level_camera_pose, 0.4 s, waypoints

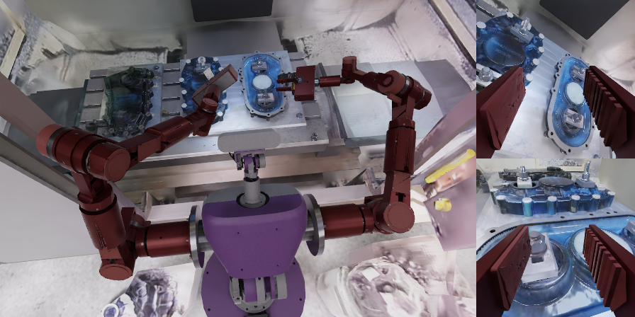R 170 957 865, -95 27 16, 15 -5 99, 37. L -92 766 738, 1 52 85, 81 -50 30, 41. Camera 1099, -2 89 45, 100 2 0
R543739466405527516515495599037 L477692435501552585581450530041

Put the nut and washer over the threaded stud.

R562746430432573496490497600037 L477691435501552585581450530041
